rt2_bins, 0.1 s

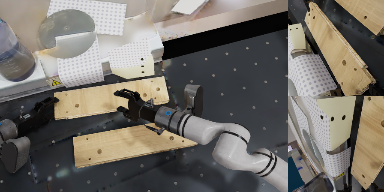R 428 12 119, 66 64 -40, -57 7 -82, 49. L 494 222 50, 48 -62 -62, -38 50 -78, 61. Camera 155 21 781, 38 -11 -92, -28 -96 0

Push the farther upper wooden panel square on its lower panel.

0 128 128 128 128 128 128 51 128 128 128 128 128 128 2
